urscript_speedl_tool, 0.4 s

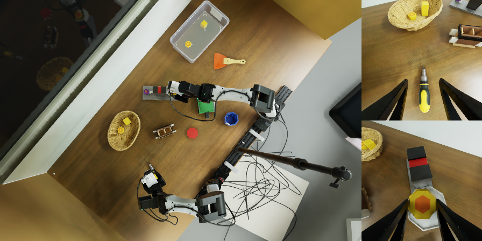R -34 1308 229, -66 73 15, 24 2 97, 48. L -157 1320 -205, -35 72 60, 86 0 50, 54. Camera 1424, 0 100 6, 100 0 0

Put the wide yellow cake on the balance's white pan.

speedl(in_tool([0.000, 0.001, 0.001, 0.00, 0.00, -0.01]), a=5) # right
rq_move(242) # right
speedl(in_tool([0.000, 0.000, 0.000, 0.00, 0.00, 0.00]), a=5) # left
rq_move(105) # left
